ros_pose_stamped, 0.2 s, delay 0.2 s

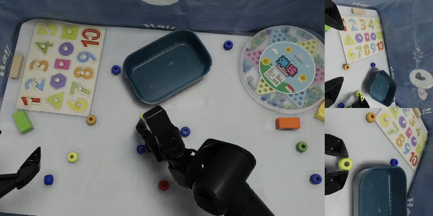R 373 76 46, 56 41 -72, 59 -81 0, 27. L 267 333 222, 78 -22 -59, -28 -96 -2, 92. Camera 193 16 878, 25 2 -97, 10 -100 0
right_pose: {position: {x: 0.3728, y: 0.0763, z: 0.0462}, orientation: {x: -0.882, y: -0.288, z: -0.354, w: 0.117}}
right_gripper: {position: 0.0272}
left_pose: {position: {x: 0.2666, y: 0.3333, z: 0.2224}, orientation: {x: 0.881, y: -0.131, z: 0.451, w: 0.057}}
left_gripper: {position: 0.0924}

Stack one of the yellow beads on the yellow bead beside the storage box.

right_pose: {position: {x: 0.3801, y: 0.0822, z: 0.0423}, orientation: {x: -0.882, y: -0.289, z: -0.354, w: 0.117}}
right_gripper: {position: 0.0166}
